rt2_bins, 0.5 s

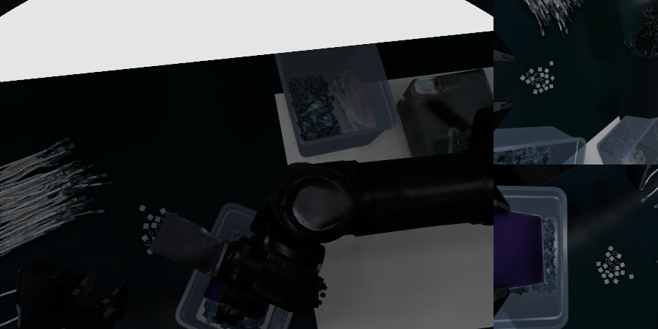R 227 29 184, 8 16 -98, 86 -50 -1, 75. L 238 215 189, 59 -30 -75, -39 -92 6, 42. Camera 160 27 920, 30 -3 -95, -11 -99 0

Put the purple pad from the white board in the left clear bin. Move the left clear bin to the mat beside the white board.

0 131 131 103 128 128 128 103 128 128 128 128 128 128 154
